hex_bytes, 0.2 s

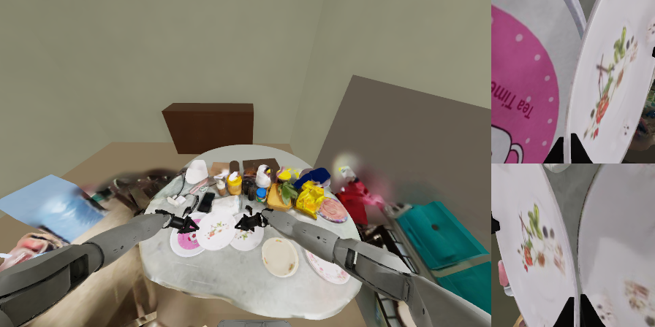R -52 806 380, -82 58 2, 58 82 0, 4. L -283 808 369, 81 58 -1, 58 -81 1, 5. Base. Camera 880, 0 64 77, 100 0 0

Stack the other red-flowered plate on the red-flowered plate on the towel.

8248DE6C57F88007FCFFF81B8DB93D805808802FFF800800800
